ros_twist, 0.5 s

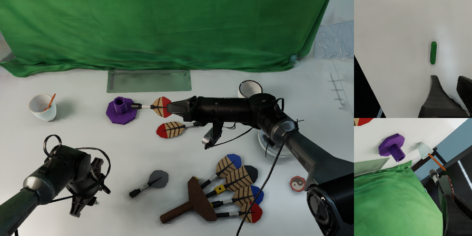R 413 11 202, 27 90 -35, -69 43 58, 2. L 234 216 65, 0 -1 -100, 96 -29 0, 28. Camera 12 15 824, 51 -2 -86, -1 -100 2

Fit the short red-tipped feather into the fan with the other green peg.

right_twist: {linear: {x: 0.000, y: 0.000, z: 0.000}, angular: {x: 0.00, y: 0.00, z: 0.00}}
right_gripper: {position: 0.000}
left_twist: {linear: {x: -0.004, y: 0.013, z: -0.027}, angular: {x: 0.00, y: 0.00, z: 0.00}}
left_gripper: {position: 0.029}
